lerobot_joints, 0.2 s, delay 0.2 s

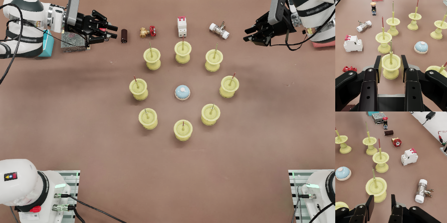R joints 30 8 -12 -129 72 141 -114, 548 -249 215, 19 67 -72, 96 -27 0, 31. L joints 12 21 -18 -118 -72 114 133, 561 255 237, -2 -91 -41, -100 2 1, 31. Camera -36 21 1051, 32 4 -95, 0 -100 -4
{"right_j1.pos": 30.3, "right_j2.pos": 7.6, "right_j3.pos": -12.5, "right_j4.pos": -129.3, "right_j5.pos": 71.7, "right_j6.pos": 141.3, "right_j7.pos": -113.5, "right_grip.pos": 36, "left_j1.pos": 12.0, "left_j2.pos": 21.0, "left_j3.pos": -17.7, "left_j4.pos": -118.2, "left_j5.pos": -71.7, "left_j6.pos": 114.4, "left_j7.pos": 132.6, "left_grip.pos": 35}

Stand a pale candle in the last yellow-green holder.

{"right_j1.pos": 30.3, "right_j2.pos": 4.1, "right_j3.pos": -12.7, "right_j4.pos": -132.0, "right_j5.pos": 70.7, "right_j6.pos": 140.9, "right_j7.pos": -113.1, "right_grip.pos": 36, "left_j1.pos": 11.6, "left_j2.pos": 21.4, "left_j3.pos": -17.6, "left_j4.pos": -117.9, "left_j5.pos": -71.6, "left_j6.pos": 114.6, "left_j7.pos": 132.6, "left_grip.pos": 36}
